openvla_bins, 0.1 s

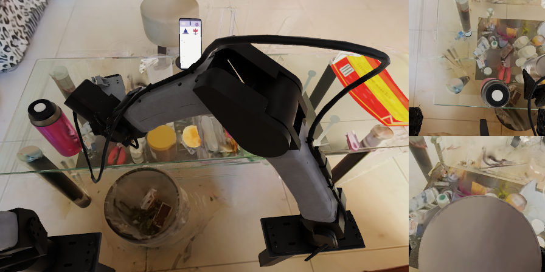R -224 -65 652, -28 -26 92, 94 -27 21, 94. L -388 -152 389, -9 10 99, 99 -8 10, 94. Camera 572, 3 -56 -83

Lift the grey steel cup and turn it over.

128 127 128 128 128 128 255 128 128 128 128 128 128 255
